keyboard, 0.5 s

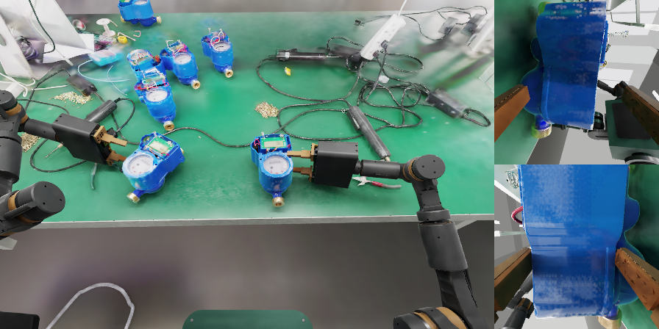R 119 509 362, -96 17 22, 16 99 -4, 59. L -329 498 388, 96 21 -18, 20 -98 -3, 72. Base. Head 0 55. Camera 587, 0 82 57, 100 0 0

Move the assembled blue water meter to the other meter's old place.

R> x41 L> d19 f7 s1 i1
